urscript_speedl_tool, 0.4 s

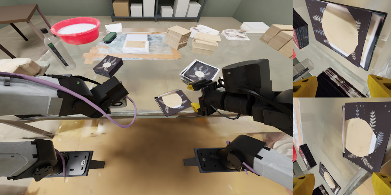R 193 322 239, -31 70 64, 30 71 -63, 67. L -194 373 253, -29 71 64, 6 68 -73, 60. Camera 461, 1 81 58, 100 -1 0

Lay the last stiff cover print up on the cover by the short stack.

speedl(in_tool([0.000, 0.000, 0.000, 0.00, 0.00, 0.00]), a=5) # right
rq_move(73) # right
speedl(in_tool([-0.012, -0.044, -0.045, 0.00, -0.01, 0.00]), a=5) # left
rq_move(66) # left
